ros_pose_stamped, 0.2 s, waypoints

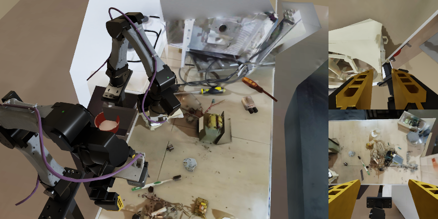R 276 -321 315, 46 1 -89, 1 -100 -1, 93. L 185 137 58, -34 15 -93, -78 -59 19, 33. Camera 452 -639 1040, -15 62 -77, 97 25 1
right_pose: {position: {x: 0.2760, y: -0.3210, z: 0.3155}, orientation: {x: -0.972, y: -0.004, z: -0.236, w: 0.006}}
right_gripper: {position: 0.0930}
left_pose: {position: {x: 0.1849, y: 0.1373, z: 0.0579}, orientation: {x: 0.872, y: -0.452, z: -0.188, w: 0.013}}
left_gripper: {position: 0.0333}

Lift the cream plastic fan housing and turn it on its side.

left_pose: {position: {x: 0.1888, y: 0.1325, z: 0.0426}, orientation: {x: 0.874, y: -0.456, z: -0.167, w: 0.016}}
left_gripper: {position: 0.0330}
